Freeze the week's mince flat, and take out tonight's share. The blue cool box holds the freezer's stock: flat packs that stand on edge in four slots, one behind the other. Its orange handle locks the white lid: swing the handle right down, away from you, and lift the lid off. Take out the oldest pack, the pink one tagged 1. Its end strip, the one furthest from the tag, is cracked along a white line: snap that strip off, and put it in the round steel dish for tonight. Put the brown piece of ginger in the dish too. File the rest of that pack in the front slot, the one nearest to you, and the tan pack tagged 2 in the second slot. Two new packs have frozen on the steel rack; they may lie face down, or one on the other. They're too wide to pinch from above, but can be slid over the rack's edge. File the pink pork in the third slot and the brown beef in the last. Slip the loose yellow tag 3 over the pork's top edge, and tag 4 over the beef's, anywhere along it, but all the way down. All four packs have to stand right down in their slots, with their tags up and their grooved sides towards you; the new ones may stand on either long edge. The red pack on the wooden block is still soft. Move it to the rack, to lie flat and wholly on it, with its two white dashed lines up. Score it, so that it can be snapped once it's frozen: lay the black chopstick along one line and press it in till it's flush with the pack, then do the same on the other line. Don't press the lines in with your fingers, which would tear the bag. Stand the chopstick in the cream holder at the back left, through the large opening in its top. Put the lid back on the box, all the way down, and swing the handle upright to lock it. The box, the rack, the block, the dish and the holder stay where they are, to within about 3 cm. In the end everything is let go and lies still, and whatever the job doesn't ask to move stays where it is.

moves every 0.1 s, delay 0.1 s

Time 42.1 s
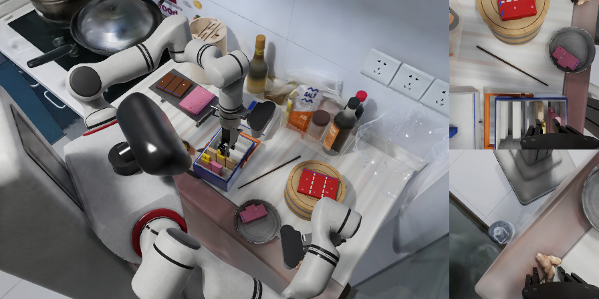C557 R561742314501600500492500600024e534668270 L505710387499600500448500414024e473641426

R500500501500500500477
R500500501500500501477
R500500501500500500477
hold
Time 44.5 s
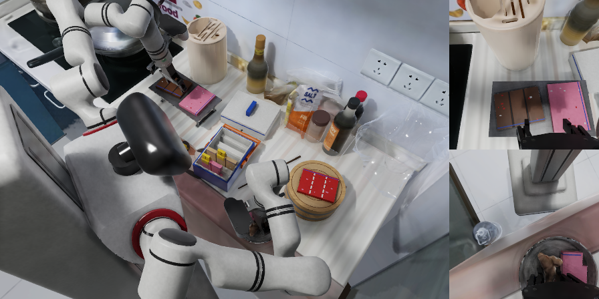C557 R528740339500600500457500590024e538668289 L458707456514596522581502441062e398636448

L480504523500488497500
R500500500500500500514 L491502511500494498500
R500500500500500500512 L496501503
R500500500500500500510
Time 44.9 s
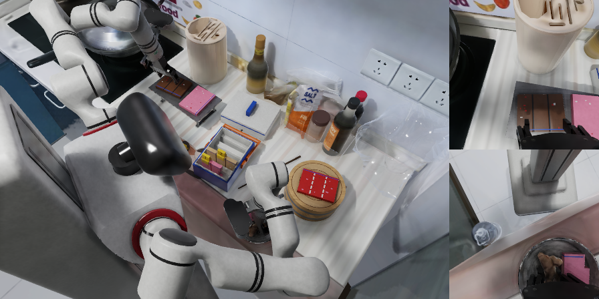C557 R528741339500600500457500590033e537669288 L453708461514596524587500450062e390638444

hold
hold
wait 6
R500487500 L507504513
R500474500 L514508525
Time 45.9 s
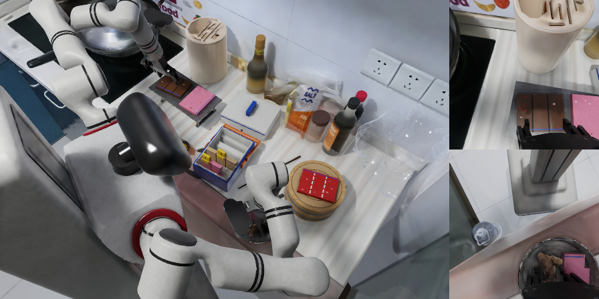C557 R527739339500600500457500590034e538667289 L454709463513596524587500450062e391639445

R501466500 L521509534
R502464499 L524510536
R502471499 L519514527
R501479499e508476501 L512519517
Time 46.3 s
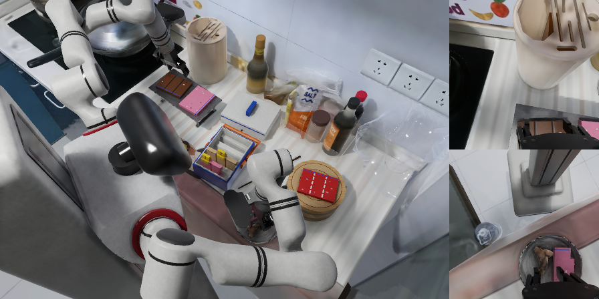C557 R528726339500600500457500590034e541661291 L462714476514596524587500450062e397642448

R500489499e507479498 L505521507
R502495500 L502519501
L498511493500503500500
L495504487500506500500
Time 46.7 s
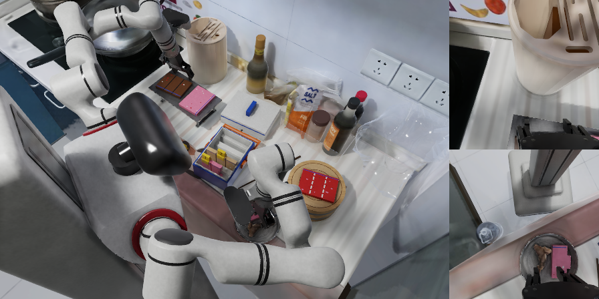C557 R528723339500600500457500590034e542656291 L463721477514596524586500449062e398646448

L496500485500511500500
Re502492497 L497500485500514501500
Re502491497 L497501485499514501500
L497501484499515500500
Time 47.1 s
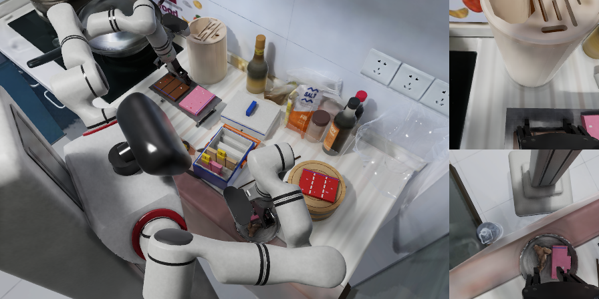C557 R528723339500600500457500590034e543655291 L462721470518596520574500433062e394646446

L495500484500514500500
L494500485500514500500
L494500486500514500500
L493501487500513500500
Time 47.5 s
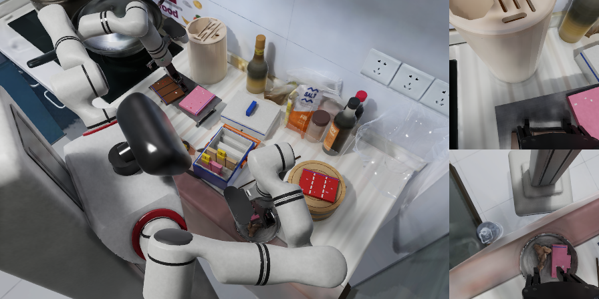C557 R528723339500600500457500590034e543654291 L461720464523596516558500419062e390645444

L496501492500507501500
L498501498
hold
hold
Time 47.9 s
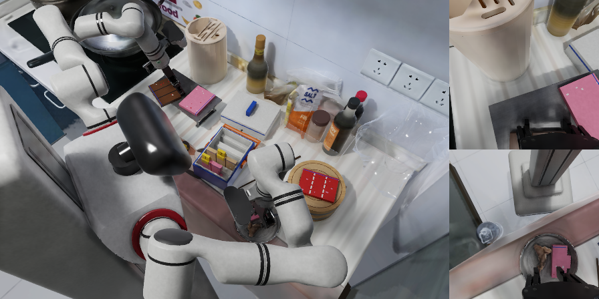C557 R528723339500600500457500590034e543654291 L460721462523596514553500415062e388645443

hold
L500488501500499498500
L501475501500497497500
L494478496498490489500
L488486490496484481500
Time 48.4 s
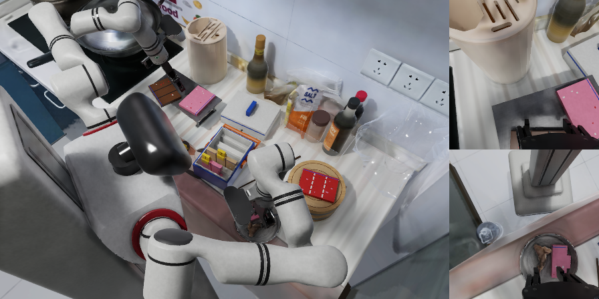C557 R528723339500600500457500590034e543654291 L461713462531594516557495418062e382645437

L479493486492480478468
L481493486491479476468
L480493486488480475479
L482492485487481475495
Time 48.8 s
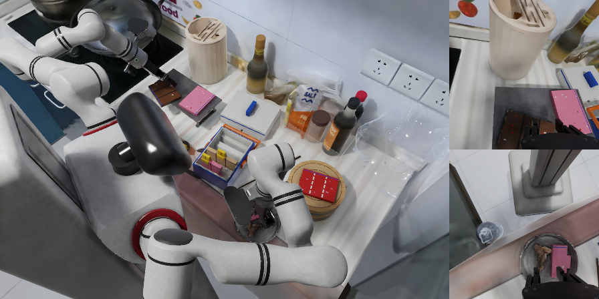C557 R528723339500600500457500590034e543654291 L453709456557581516569464438031e366655413

L483494487486481474500
L484496487487482474500
L483498489487482475500
L484500488488483475500
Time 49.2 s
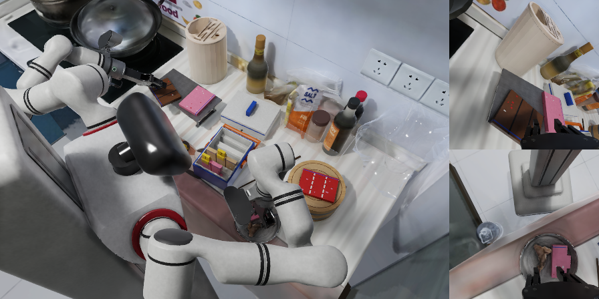C557 R528723339500600500457500590034e543654291 L447707451578559520562430464031e366668385

L486505489490483474500e531533450
L487508489490483474500e535530457
L488510490491484474500
L488513490492485474500
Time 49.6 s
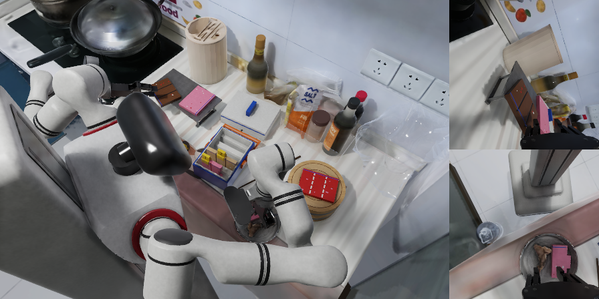C557 R528723339500600500457500590034e543654291 L441710446589532534538409486031e377679369

L491516492492487474500
L494516494493489474500
L501517497495493480500e508512511
L505518500496496485500e503510517
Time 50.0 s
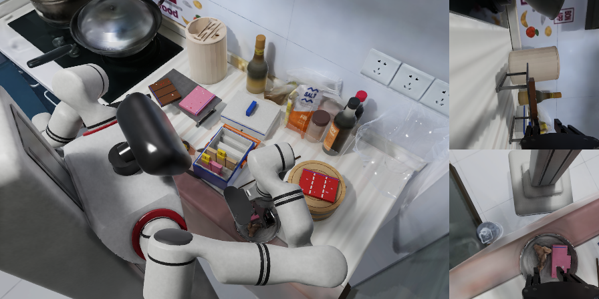C557 R528723339500600500457500590034e543654291 L438718444588505546507400498031e386686366

L503510502498498492500
L502502501
L500498501
hold
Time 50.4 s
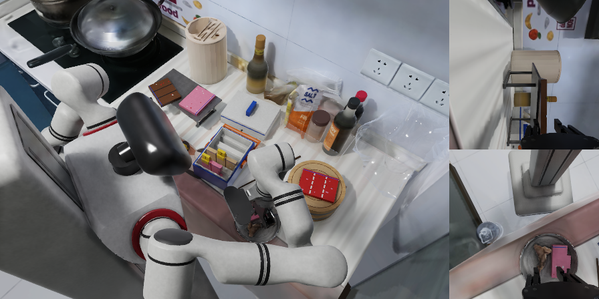C557 R528723339500600500457500590034e543654291 L438721444588500548500400500031e387688370

hold
L508500506
L517500511
L520500510
L518500509
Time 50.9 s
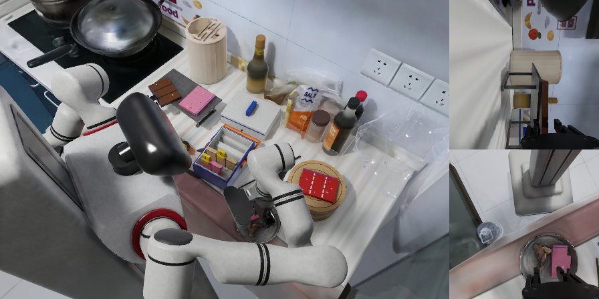C557 R528723339500600500457500590034e543654291 L443720448588500548500400500031e387689370

L510501506e496498501
L503501501e494496501
L498501500499500501469
L499501500500500501469
